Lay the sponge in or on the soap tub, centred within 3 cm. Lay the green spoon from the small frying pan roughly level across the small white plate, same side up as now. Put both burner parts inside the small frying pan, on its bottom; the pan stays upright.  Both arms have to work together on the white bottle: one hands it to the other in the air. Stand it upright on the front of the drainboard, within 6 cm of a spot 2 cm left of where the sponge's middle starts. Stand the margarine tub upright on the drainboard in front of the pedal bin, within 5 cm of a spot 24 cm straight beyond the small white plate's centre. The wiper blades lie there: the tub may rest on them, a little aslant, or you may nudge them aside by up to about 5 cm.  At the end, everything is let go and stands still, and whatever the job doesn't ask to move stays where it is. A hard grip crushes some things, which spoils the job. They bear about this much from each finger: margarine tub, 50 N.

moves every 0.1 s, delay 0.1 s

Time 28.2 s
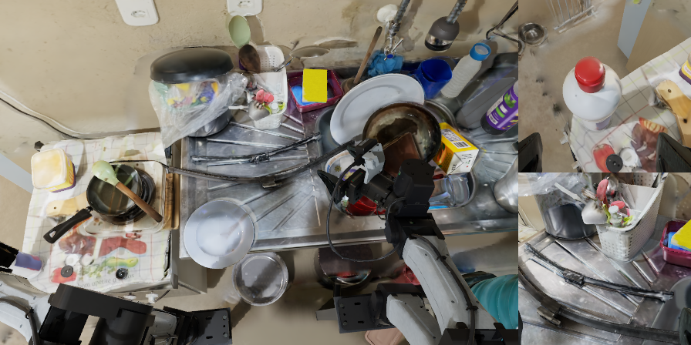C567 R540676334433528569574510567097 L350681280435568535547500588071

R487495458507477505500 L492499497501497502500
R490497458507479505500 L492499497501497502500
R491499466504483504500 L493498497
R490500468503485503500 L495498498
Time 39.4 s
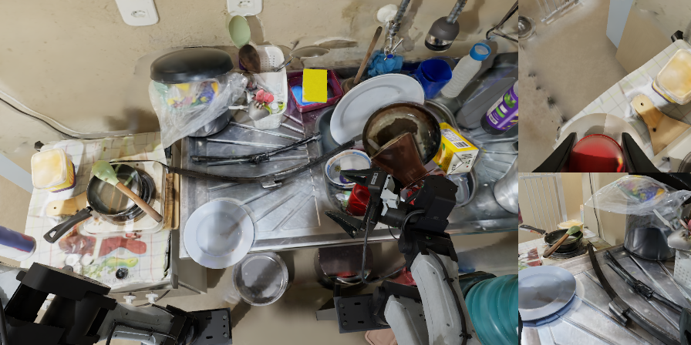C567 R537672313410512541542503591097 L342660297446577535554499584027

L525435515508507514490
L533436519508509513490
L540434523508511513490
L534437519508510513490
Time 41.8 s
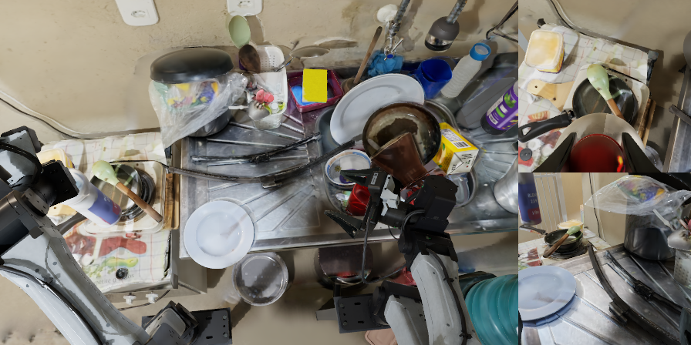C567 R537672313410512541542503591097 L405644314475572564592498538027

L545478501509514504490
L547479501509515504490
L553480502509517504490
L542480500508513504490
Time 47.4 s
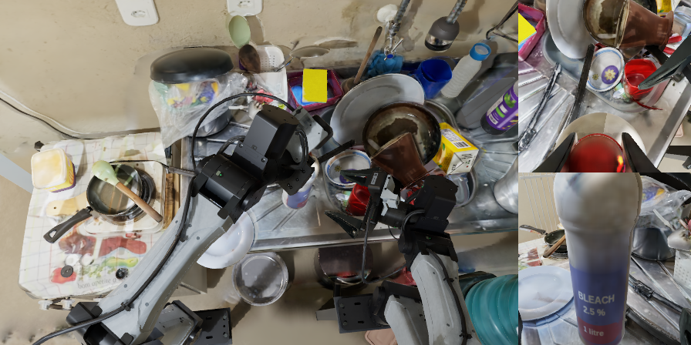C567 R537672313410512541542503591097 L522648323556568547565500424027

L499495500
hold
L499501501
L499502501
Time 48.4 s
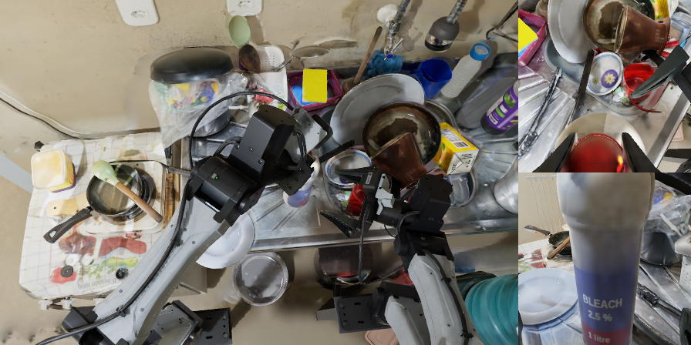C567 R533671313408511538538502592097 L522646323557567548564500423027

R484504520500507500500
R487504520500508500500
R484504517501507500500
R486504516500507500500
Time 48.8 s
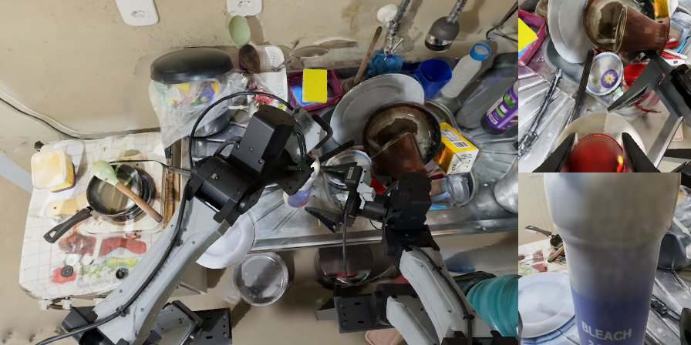C567 R526673316408512537537503593097 L522646323557567548564500423027

R490504515500507500500
R492503514500506500500
R493502513501506500500
R493501512501505501500
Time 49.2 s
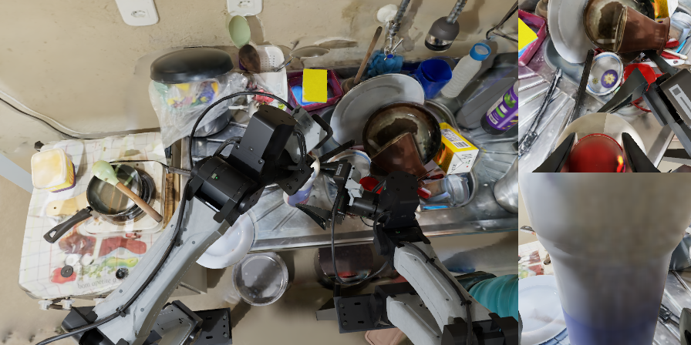C567 R522674318408513538539504592097 L522646323557567548564500423027

R495499511502505501500
R495499511502505501500
R494498510502504501500
R495499509502504501500
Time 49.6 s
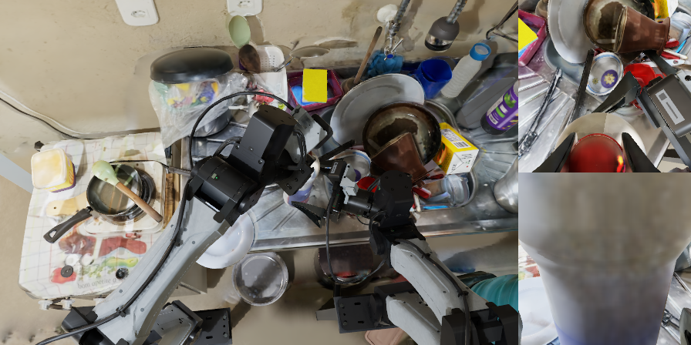C567 R520675319409513539540504592097 L522646323557567548564500423027

R498498509501504500495
R500496508502504500495
R500496507502504500500
R500496507502504501500
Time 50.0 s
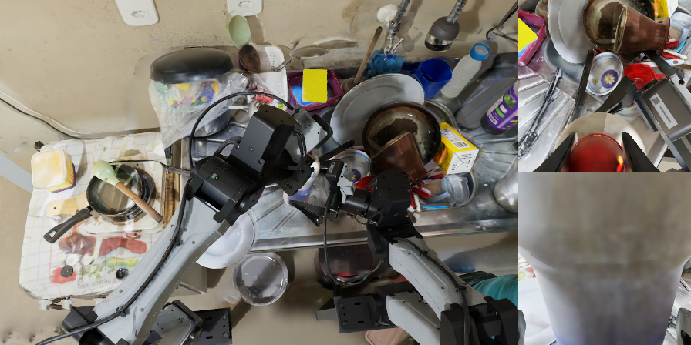C567 R519675319409513539539504592093 L522646323557567548564500423027

R500496507502504501500
R499496506502503501500
R499498504501502500493
R500499503500501500493
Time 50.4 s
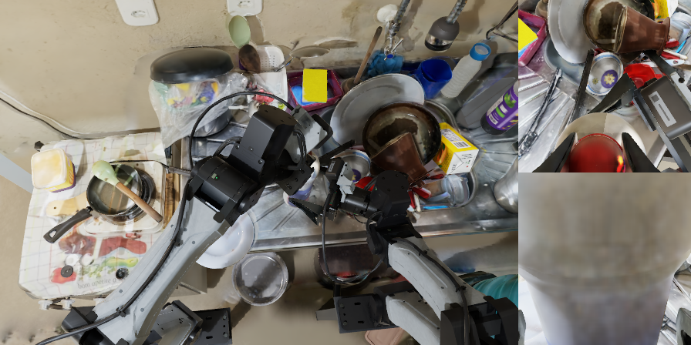C567 R519674321410512541542503591092 L522646323557567548564500423027

hold
hold
hold
hold
R500498500501500500494
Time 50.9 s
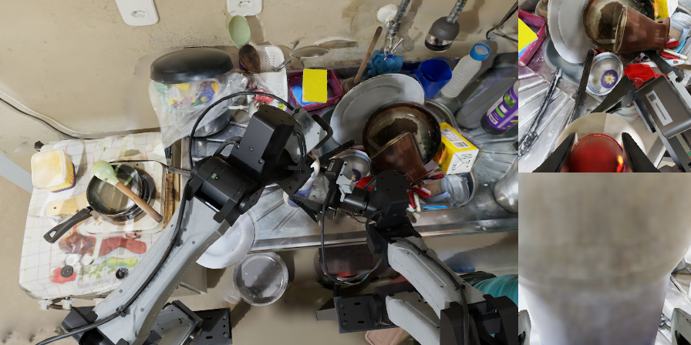C567 R519674321410512542542503590087 L522646323557567548564500423027

R500499500501500500494
hold
hold
hold
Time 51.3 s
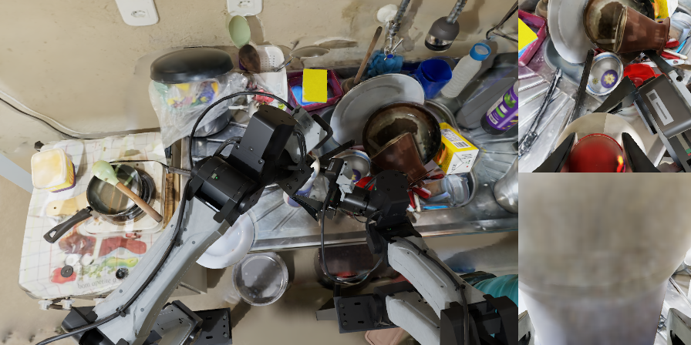C567 R519674321410512542542503591081 L522646323557567548564500423027

hold
R500501500500500500493
R500501500500500500493
hold
hold
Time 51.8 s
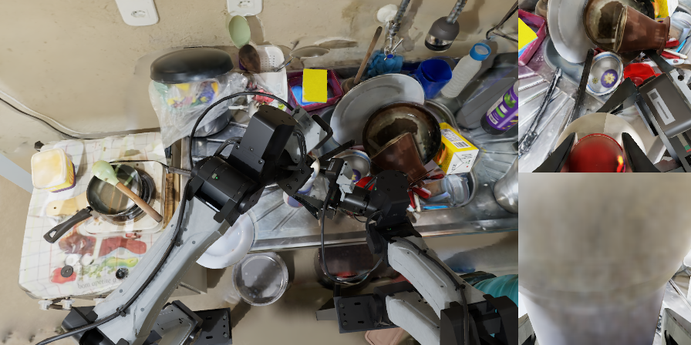C567 R519674321410512542542502591075 L522646323557567548564500423027

hold
hold
R500501499499500500460
R500501499499500500460
R501501500499500500460
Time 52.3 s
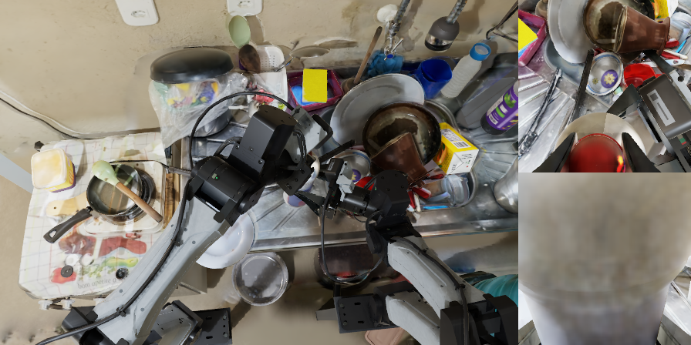C567 R519674321410512542542502591057 L522646323557567548564500423027

R500501500499500500460
R500501500499500500460
R500501500499500500460
hold
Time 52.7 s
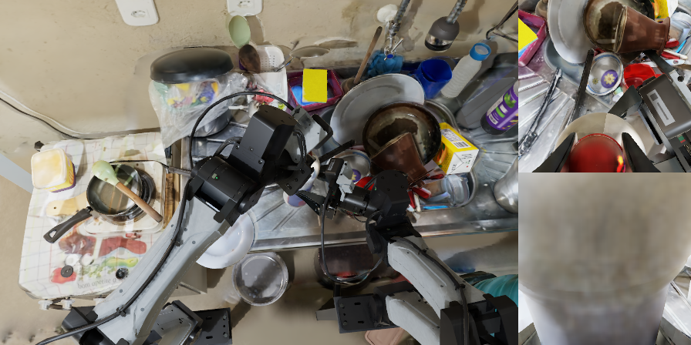C567 R519674321410512542542502591055 L522646323557567548564500423027

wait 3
L500500500500500500524
L500500500500500500524
L500500500500499500521
R500492500504500501490 L496509496497499503500
R499485499509499502490 L494515495494499505500
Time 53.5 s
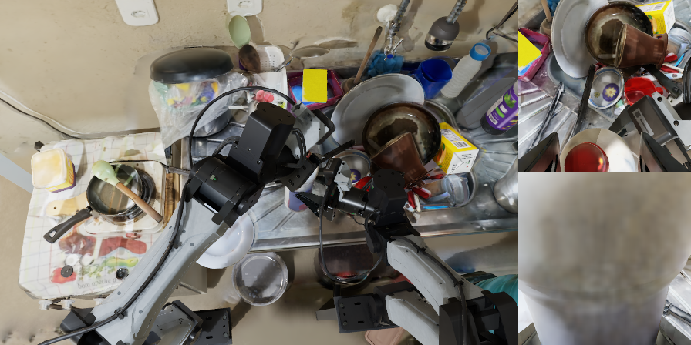C567 R519678321411517542544509589055 L523642324560561551564501423050

R499484499509499502490 L494516495494499505500
R499484499509499502490 L494516495494499505500
R499485500509499501490 L495514495495499505500
R499487499508499501490 L492510494496499504500
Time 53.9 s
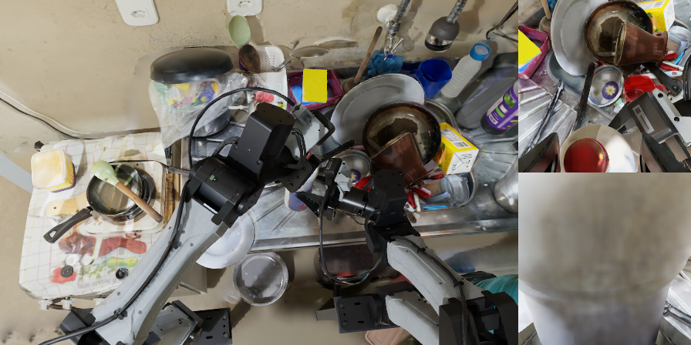C567 R519677322411516542544508589055 L523643324560563550564501423050

R499490499506499501490 L490505493497499503500
R499494499504499501490 L483496488498499502500
R499498499 L477487482
R499505499 L472480479
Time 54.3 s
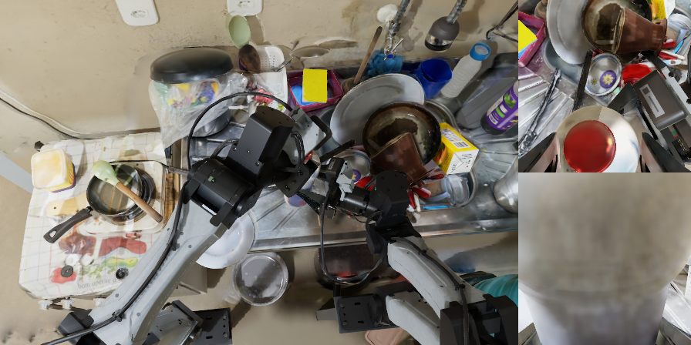C567 R519674322411512543544503590055 L520645321558566548564500423050

R499510499 L470477477
R499521500 L477481481
R499532501 L483486485
R499528501497499499490 L491493491
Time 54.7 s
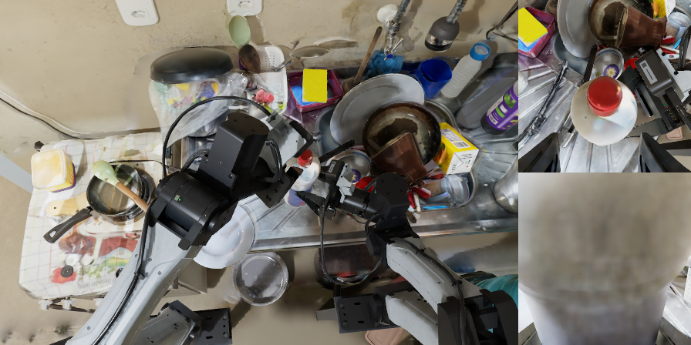C567 R519677322411511543544502590055 L512638315557566550566500425050

R499524501 L496497495
R499516502 L499497497
R499518502 L500496498
R499520500 L500495499
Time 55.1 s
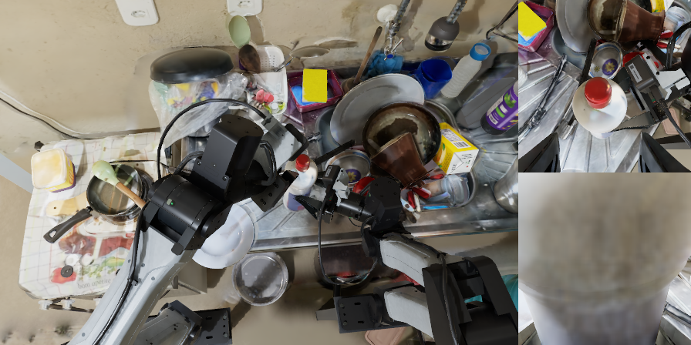C567 R519685322411513543544504590055 L511638313556567548565500424050

R499516499 L500495499
R499511500 L500496500
R499508500 L500498500
R499510499
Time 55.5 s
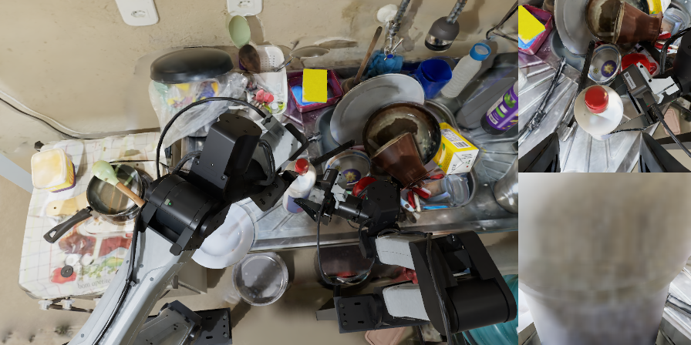C567 R519689322411512543544503590055 L511637313557566548564500423050

R499513498
R499516498
R499515498
R499512498
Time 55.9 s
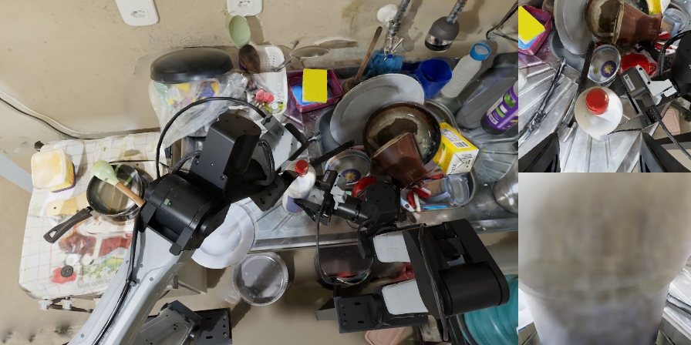C567 R519690322411512543544502590055 L511637313557566548564500423050

R499509497
R499509497
R500510497497499499490
R500511497497499499490
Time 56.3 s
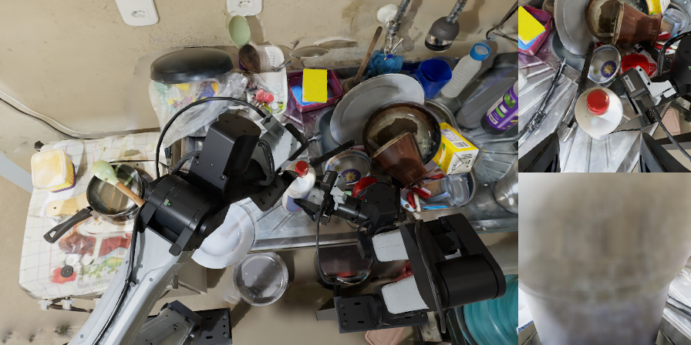C567 R519690322411510543544501590055 L511637313557566548564500423050

R499511497496499499490
R500510497497499499490
R500505498
R499503499
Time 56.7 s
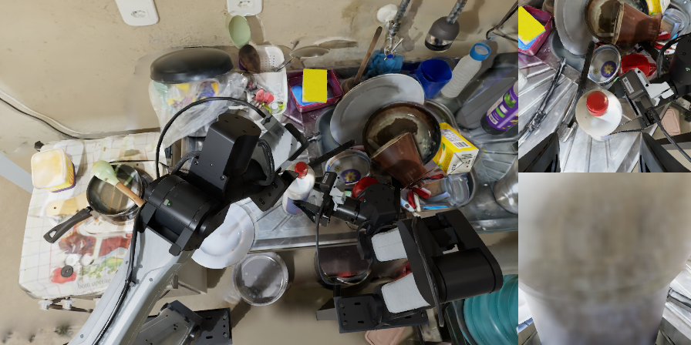C567 R519692322410512543543503590055 L511637313557566548564500423050

R500503499
R500503499
R500503499
R500505500
